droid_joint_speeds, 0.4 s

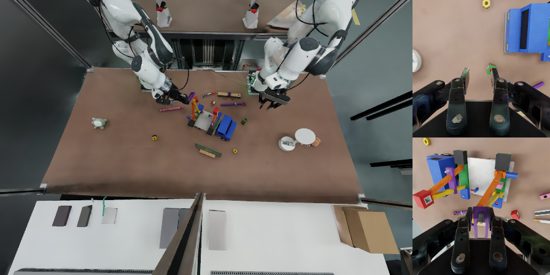R joints -3 -11 40 -129 40 129 34, 391 -118 317, -5 47 -88, -36 -83 -42, 27. L joints -64 -32 39 -134 22 119 -12, 451 368 365, 19 -8 -98, -42 -91 0, 32. Camera 877 25 1053, -31 0 -95, -2 100 0

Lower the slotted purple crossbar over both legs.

[0.00, 0.00, 0.00, 0.00, 0.00, 0.01, 0.01, 1.00, 0.00, 0.00, 0.00, 0.00, 0.00, 0.00, 0.00, 0.62]
